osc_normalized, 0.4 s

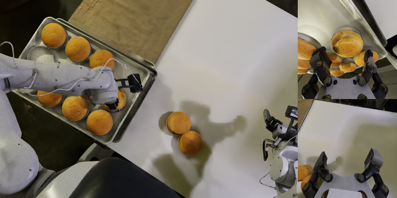R 553 -349 179, 78 21 -59, 24 -97 -1, 119. L 297 221 89, 1 0 -100, -70 -71 0, 101. Camera 227 11 1155, 13 8 -99, 52 -85 0

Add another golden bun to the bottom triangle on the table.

[0.000, 0.000, 0.000, 0.000, 0.000, 0.000, -1.00, -0.003, -0.001, -0.061, 0.000, 0.000, 0.000, -0.66]
